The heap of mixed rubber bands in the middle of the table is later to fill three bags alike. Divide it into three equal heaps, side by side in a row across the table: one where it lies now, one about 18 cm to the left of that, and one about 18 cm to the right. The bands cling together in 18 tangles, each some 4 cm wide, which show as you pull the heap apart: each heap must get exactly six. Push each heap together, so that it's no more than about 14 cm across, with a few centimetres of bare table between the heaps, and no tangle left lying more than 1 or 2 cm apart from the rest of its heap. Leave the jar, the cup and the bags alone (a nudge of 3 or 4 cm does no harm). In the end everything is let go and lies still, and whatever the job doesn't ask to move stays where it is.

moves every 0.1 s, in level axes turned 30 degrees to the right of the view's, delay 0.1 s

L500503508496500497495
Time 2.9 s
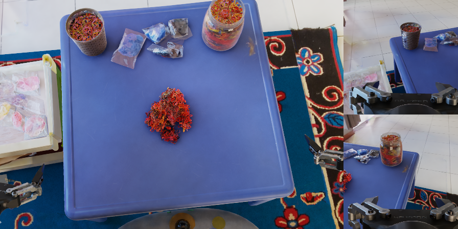C536 R584670558436558550563502578104e662632435 L452670460471559575594503534104e540630348

L501506517492500494495
L502507538484495492483
L510521546474492489485e264395497
L522533557465488484477e226384579
L533546561455486480484e262473635
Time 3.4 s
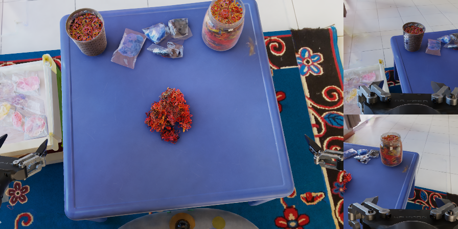C536 R584670558436558550563502578104e662632435 L453665481477564574593493536083e503621344

L535565535441481480482e310508674
L538574517432483483489e345509697
L551569510429491487488e356474710
L563562508429498490493e371446721
L571555506430502493491e391427726
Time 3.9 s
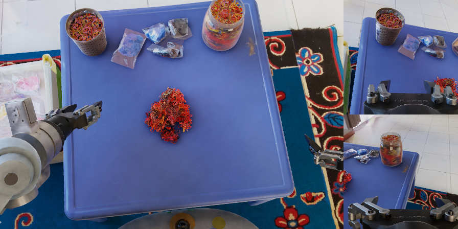C536 R584670558436558550563502578104e662632435 L467676506491579561581470551062e464628372

L570549503431505497494e415416726
L550538494437506503494e437411699
L526527488446505509500e458411667
L497514485461503513500e475423617
L479503491478501513500e489446564
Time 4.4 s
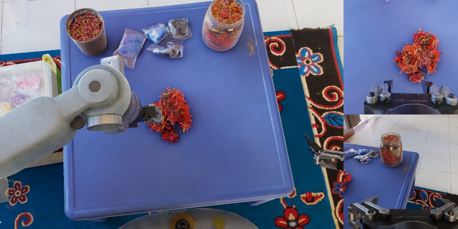C536 R584670558436558550563502578104e662632435 L497690512509599511580486558054e444620423

L480498501495500507500
L496501499
hold
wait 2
L508500506
L516500512
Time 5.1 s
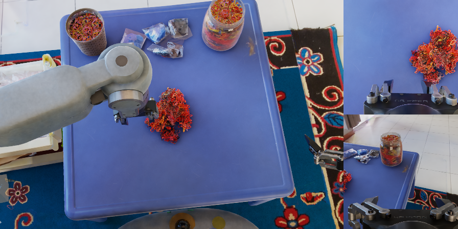C536 R584670558436558550563502578104e662632435 L492690512500600500581500559053e442608439

L521500515e506490528
L519501514e506485528
L508500510
L502500504
hold
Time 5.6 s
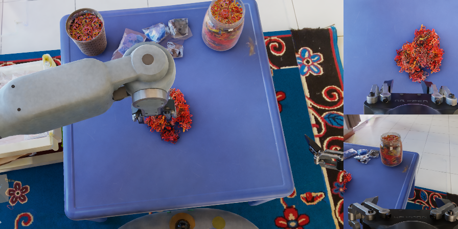C536 R584670558436558550563502578104e662632435 L500690517501600500581500558053e444605449

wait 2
L499501509500498500500
L498502517500496500500
L495504533500493500500
L492506545500490500500e514497530
L491512548500488501500e518501531
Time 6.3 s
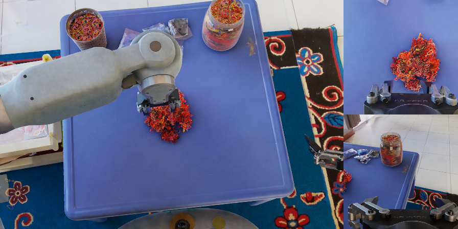C536 R584670558436558550563502578104e662632435 L499692526501600499577500564053e447606453

L488518544500488501500
L494522525500492500500
L495521509500496500500
L499515500
L501511499
